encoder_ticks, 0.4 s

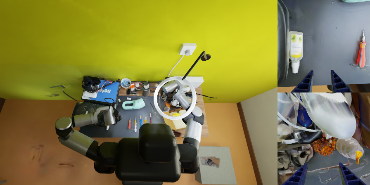R joints -71 -37 54 -57 -64 91 35, 453 -231 107, -7 -20 -98, -100 5 7, 50. L joints -63 85 -75 -137 67 69 15, 260 246 151, 14 0 -99, 0 -100 0, 29. Camera 61 57 1308, 36 -1 -93, 2 -100 1
1245,1628,2668,1402,1317,3082,2445,50,1333,3016,1200,488,2806,2829,2220,29

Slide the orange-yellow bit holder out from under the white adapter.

1248,1627,2661,1420,1318,3088,2510,51,1333,3016,1200,488,2806,2829,2220,29
